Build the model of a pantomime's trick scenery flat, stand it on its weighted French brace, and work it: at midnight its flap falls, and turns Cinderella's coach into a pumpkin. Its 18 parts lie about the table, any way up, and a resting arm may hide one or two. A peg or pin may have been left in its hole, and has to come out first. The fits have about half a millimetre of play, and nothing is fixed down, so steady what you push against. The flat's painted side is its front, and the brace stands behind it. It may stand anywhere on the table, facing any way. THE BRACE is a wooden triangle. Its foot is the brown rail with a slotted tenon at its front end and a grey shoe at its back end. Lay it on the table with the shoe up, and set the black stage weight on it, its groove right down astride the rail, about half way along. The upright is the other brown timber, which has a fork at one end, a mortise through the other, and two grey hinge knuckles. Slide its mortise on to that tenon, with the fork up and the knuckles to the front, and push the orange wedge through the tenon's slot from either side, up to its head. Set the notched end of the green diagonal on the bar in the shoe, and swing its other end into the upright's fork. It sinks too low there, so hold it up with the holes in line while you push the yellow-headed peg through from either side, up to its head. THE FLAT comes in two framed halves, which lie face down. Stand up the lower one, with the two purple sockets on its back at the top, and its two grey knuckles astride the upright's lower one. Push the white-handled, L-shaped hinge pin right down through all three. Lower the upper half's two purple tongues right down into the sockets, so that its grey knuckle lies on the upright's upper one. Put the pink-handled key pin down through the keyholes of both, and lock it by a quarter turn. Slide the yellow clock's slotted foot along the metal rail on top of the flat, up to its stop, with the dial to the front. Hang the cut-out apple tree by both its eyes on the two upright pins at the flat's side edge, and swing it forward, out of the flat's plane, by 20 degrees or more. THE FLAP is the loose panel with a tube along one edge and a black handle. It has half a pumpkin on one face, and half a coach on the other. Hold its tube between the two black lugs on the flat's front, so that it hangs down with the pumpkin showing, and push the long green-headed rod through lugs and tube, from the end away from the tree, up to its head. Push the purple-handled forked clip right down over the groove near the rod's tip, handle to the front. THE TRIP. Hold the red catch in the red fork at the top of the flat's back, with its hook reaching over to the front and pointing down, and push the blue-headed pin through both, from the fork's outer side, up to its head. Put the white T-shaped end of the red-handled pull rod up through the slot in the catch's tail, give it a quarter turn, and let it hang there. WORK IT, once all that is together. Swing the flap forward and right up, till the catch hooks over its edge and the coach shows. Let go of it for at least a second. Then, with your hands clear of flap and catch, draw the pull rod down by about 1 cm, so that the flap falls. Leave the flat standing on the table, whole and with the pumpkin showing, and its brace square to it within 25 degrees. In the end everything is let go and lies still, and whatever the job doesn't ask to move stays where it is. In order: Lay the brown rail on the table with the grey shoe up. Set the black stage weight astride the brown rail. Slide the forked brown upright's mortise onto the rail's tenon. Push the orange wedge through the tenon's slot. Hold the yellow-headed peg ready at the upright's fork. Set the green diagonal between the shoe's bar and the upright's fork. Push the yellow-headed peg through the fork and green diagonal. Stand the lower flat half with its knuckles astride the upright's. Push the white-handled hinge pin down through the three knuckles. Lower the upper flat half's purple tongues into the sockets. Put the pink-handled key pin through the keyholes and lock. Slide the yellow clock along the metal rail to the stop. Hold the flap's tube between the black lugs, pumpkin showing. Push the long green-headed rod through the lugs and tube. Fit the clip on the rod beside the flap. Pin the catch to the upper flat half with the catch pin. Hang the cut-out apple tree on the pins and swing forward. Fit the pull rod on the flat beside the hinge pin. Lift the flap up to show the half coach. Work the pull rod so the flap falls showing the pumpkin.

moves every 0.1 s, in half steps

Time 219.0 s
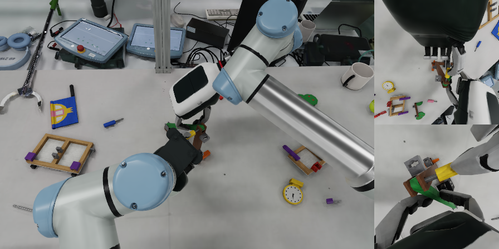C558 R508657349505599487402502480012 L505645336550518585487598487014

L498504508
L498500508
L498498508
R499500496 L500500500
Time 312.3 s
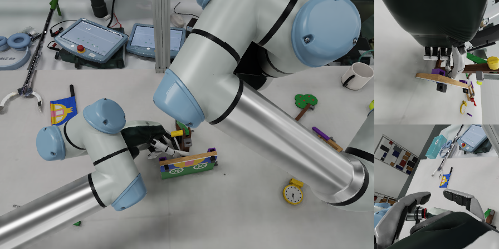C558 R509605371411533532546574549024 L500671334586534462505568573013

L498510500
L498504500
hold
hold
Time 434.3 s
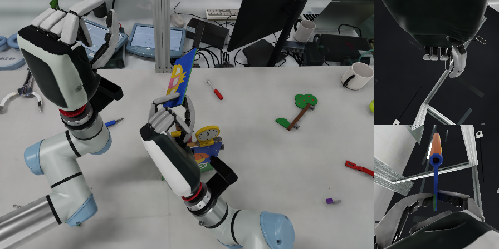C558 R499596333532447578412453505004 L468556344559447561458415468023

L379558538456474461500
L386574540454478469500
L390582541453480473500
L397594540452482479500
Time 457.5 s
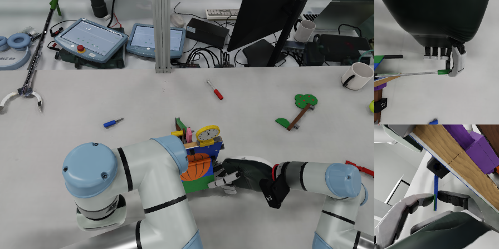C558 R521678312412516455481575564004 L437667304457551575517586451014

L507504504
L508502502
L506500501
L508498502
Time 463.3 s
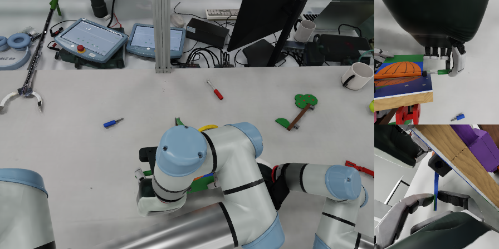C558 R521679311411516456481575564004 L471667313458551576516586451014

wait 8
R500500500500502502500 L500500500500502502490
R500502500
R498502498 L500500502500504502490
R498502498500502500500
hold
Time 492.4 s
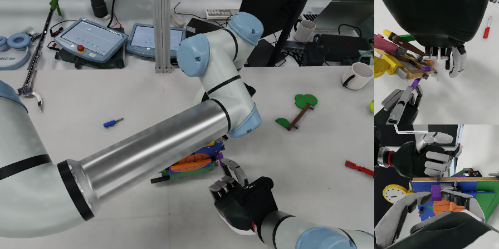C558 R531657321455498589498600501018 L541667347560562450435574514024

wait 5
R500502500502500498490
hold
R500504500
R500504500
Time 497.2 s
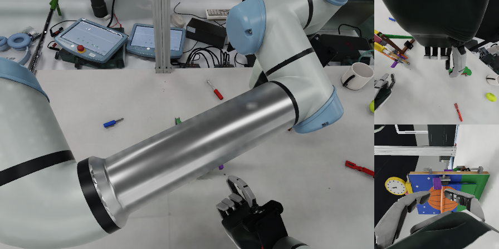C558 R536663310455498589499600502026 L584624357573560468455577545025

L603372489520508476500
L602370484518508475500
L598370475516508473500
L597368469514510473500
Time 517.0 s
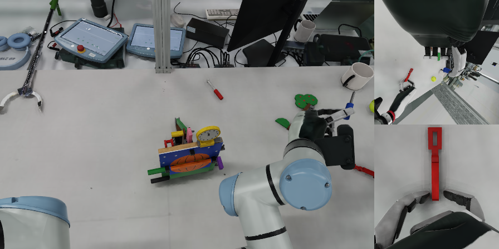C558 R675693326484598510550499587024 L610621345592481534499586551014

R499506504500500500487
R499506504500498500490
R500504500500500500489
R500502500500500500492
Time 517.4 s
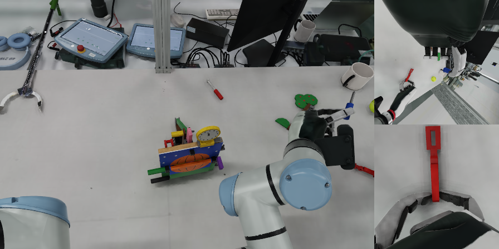C558 R675694327484598510549499587012 L610621345592481534499586551014

R498502498498500500493
R500502498498500500493
R500502498500500500493
hold
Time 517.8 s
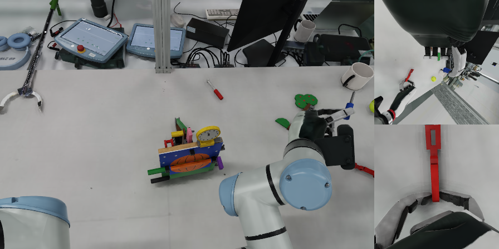C558 R675694327484598510549499587012 L610621345592481534499586551014

hold
hold
hold
L485498511
L470498522498502498491
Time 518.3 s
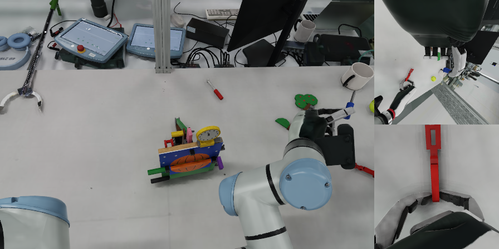C558 R675694327484598510549499587012 L609620345592480533500586551014

L436496547497506497491
L410498564495508497491
L379486573493510496491
L365482572491510496491
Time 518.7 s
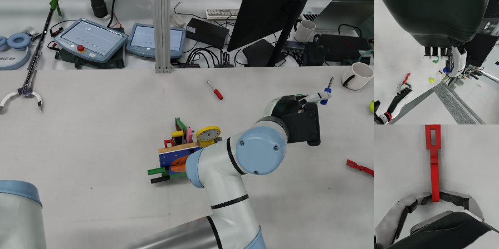C558 R675694327484598510549499587012 L596618354593479530504588548014

L354480563491512496491
L354482555491512496491
L361490542493512496491
L371492534493512496491
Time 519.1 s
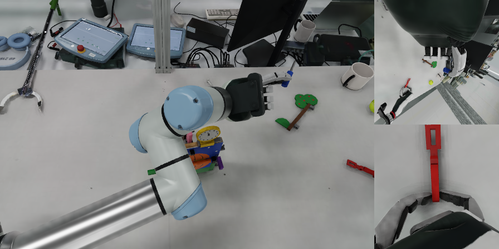C558 R675694327484598510549499587012 L568613365595477523511590542014

L371504524493514496491
L366510519493518494491
L356532512493520494491
L351544507493522494490
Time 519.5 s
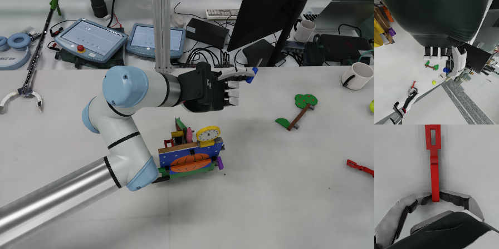C558 R675694327484598510549499587012 L547615367596475515518591537014

L351560499493522496490
L354566493493522496490
L369566489494518499490
L382560487494516499490
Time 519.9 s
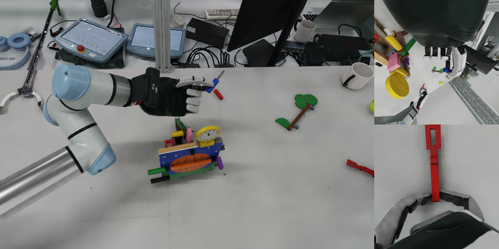C558 R675694327484598510549499587012 L519626365596472501526592529014

L407548487496512499490
L421540488496510499490
R500500498 L445526491498506500490
L458520495
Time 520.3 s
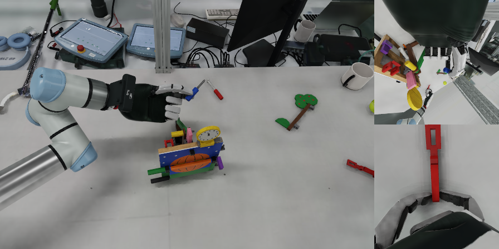C558 R675694327484598510549499587012 L508632363596472496528592526014

R500480498 L478512499
R502462500 L487508501
R499440504 L493502503
R495434505 L493504503
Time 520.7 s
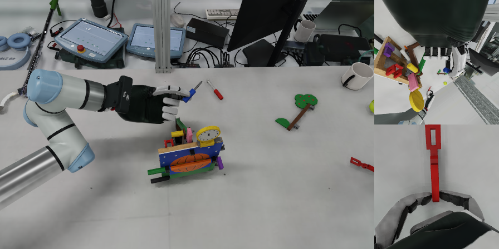C558 R675687327484598510549499587012 L506633362596471496529592526014

R472456516500502502493 L493504503
R453486526498504502493 L493504503
R414514544495506503493 L496502501
R387522554495506503493
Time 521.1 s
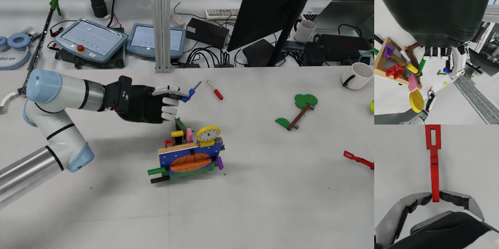C558 R665685332484598508552502586012 L505633362596472496528592526014

R365522560497508505493
R362516557497510503493
R359506550497510503493
R363502545495510503493
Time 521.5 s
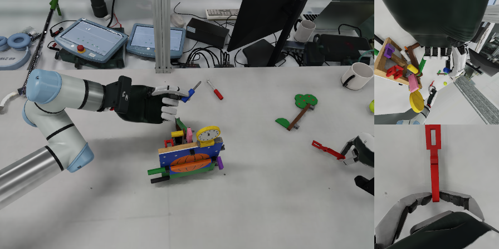C558 R644689341483598506556505583012 L505633363596472496528592526014

R360496540495510505493
R356490537495512505493
R349480533497512503493
R346476528497514503493
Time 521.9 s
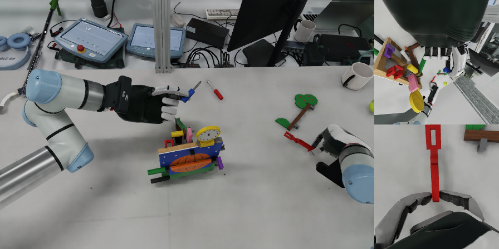C558 R615687348481598504563509577012 L505633362596472496528592526014

R343466522497514503493
R343458515495516503493
R347442504495516503493
R351432499497518503493
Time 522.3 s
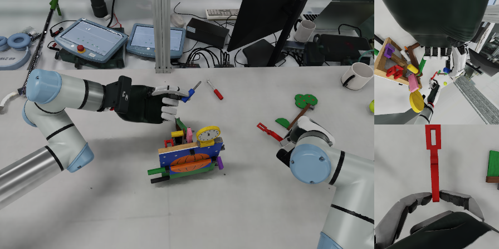C558 R587679350480598503571512570012 L505633362596472496528592526014

R361418487498518502493
R367408480498518502493
R382394469498518502493
R390388463500518502493
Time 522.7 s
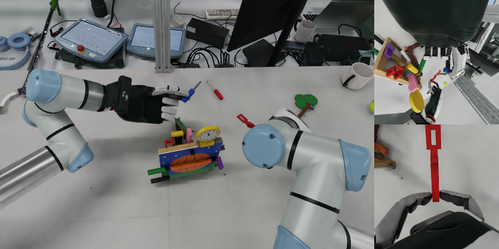C558 R564662346480598504578513561012 L505633362596472496528592526014

R406378454500518500493
R415374448500516500493
R427366444500518498493
R433366442500518498493
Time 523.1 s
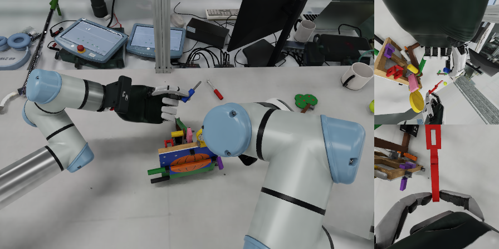C558 R550639336482598506585513551012 L505633362596472496528592526014

R423374450503520497493
R413386458503520497493
R388408479505520495493
R372424493505518495493
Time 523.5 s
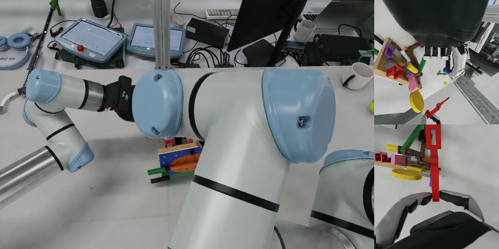C558 R533620330486598510591509540012 L505633362596472496528592526014

R359440505505516495493
R359444507505516495493
R368452505506516493493
R375456500506516493493
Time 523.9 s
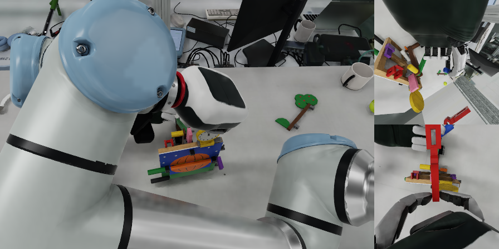C558 R508611330492599514595504530012 L505633362596472496528592526014

R396480487506512493493
R413504478505510495493
R448544466505506497493
R470566462504506499493
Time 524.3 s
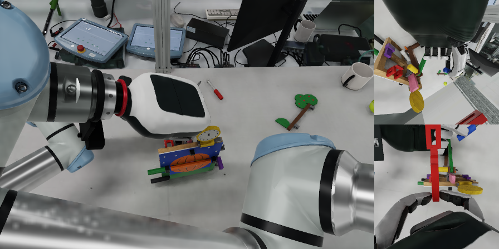C558 R494614326496598518597500524012 L505633362596472496528592526014

R492590453
R503600449
R513592454
R513574462
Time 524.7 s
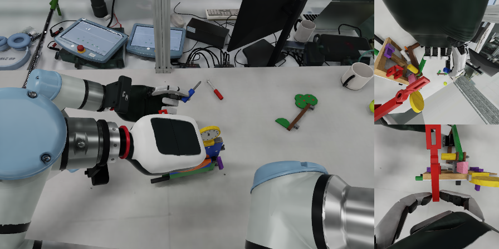C558 R495629318496598519597500523012 L505633362596472496528592526014

R510548476
R506534481
R504516493
R500508498
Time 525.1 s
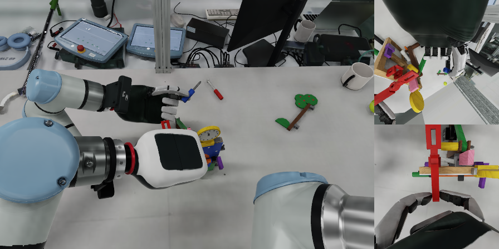C558 R496636314496598519597500523012 L505633362596472496528592526014

R500500502
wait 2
R500500500497502497493
R500502500495502497493
R498502500491502496493
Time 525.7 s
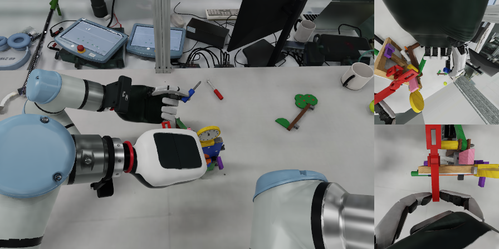C558 R496636314498599516598498522012 L505633362596472496528592526014

R498502502491502496493
R498502500489502495493
R498502500490504498493
R496504499494502499493
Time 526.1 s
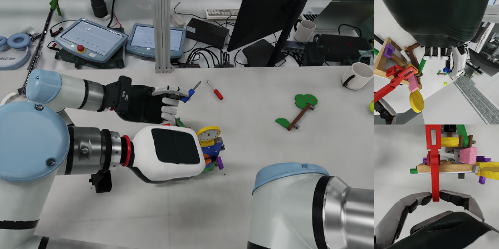C558 R496637314501600510598497521012 L505633362596472496528592526014

R498506502
R498504502
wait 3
R498500502500498500493
R496500501502496498493
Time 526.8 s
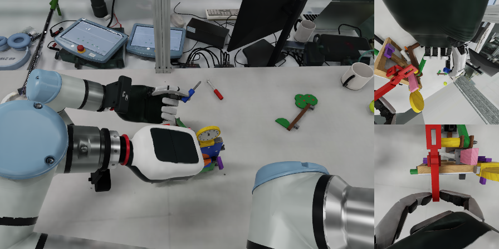C558 R496638314501600510598497521012 L505633362596472496528592526014

R496500501
hold
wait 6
R500500500500502502493
hold
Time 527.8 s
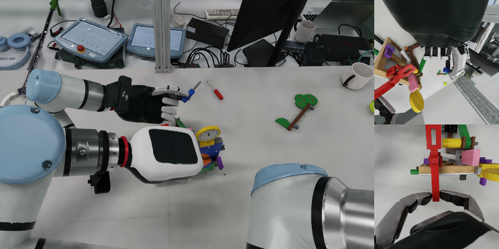C558 R495638314501599511597496522012 L505633362596472496528592526014

hold
R502500500498500502493
hold
hold
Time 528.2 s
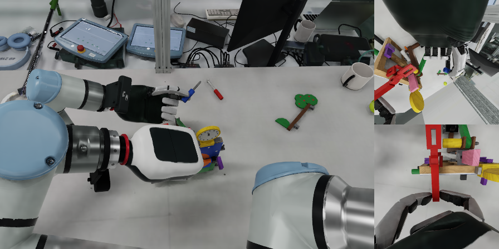C558 R495638314500600510598498522012 L505633362596472496528592526014

R502504500500502500493
R502506500
R502508500
R502510500
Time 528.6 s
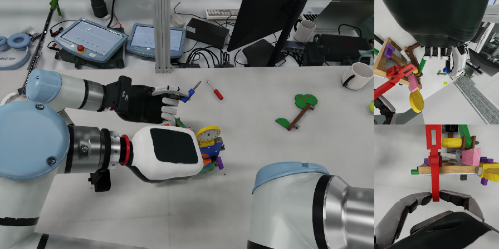C558 R495639314500600510598498521012 L505633362596472496528592526014

R500510500
R500512500
R500514498
R500518498
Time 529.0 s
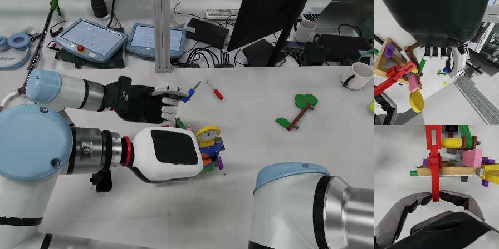C558 R496641314500600510598498521012 L505633362596472496528592526014

R500518498
R500512498
R500506498
hold
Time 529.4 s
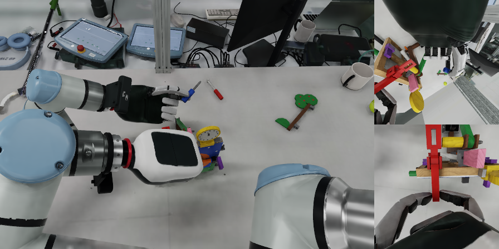C558 R496642314500600510598498521012 L505633362596472496528592526014

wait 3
L485502494501506506490
L472504487501510513490
L445504469499520524490
L430506455497526530490
